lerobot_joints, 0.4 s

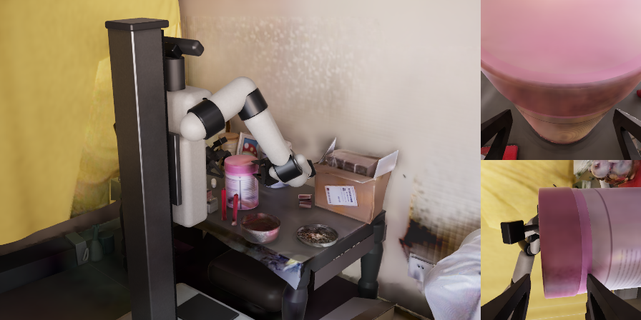R joints -21 22 -35 -75 95 57 -24, 443 64 173, 9 99 -12, -1 -12 -99, 49. L joints -4 49 -11 -87 17 -13 -74, 444 203 123, 11 -86 -49, -99 -12 -1, 90. Camera -1063 -1122 905, 72 60 -34, 64 -77 0
{"right_j1.pos": -21.1, "right_j2.pos": 21.7, "right_j3.pos": -34.5, "right_j4.pos": -74.6, "right_j5.pos": 95.1, "right_j6.pos": 56.5, "right_j7.pos": -23.6, "right_grip.pos": 54, "left_j1.pos": -3.8, "left_j2.pos": 48.7, "left_j3.pos": -11.1, "left_j4.pos": -87.1, "left_j5.pos": 17.1, "left_j6.pos": -13.4, "left_j7.pos": -74.0, "left_grip.pos": 100}

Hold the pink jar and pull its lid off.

{"right_j1.pos": -21.4, "right_j2.pos": 20.2, "right_j3.pos": -34.8, "right_j4.pos": -73.6, "right_j5.pos": 94.4, "right_j6.pos": 56.0, "right_j7.pos": -23.0, "right_grip.pos": 54, "left_j1.pos": -3.9, "left_j2.pos": 48.6, "left_j3.pos": -11.1, "left_j4.pos": -87.0, "left_j5.pos": 16.9, "left_j6.pos": -13.2, "left_j7.pos": -74.0, "left_grip.pos": 100}
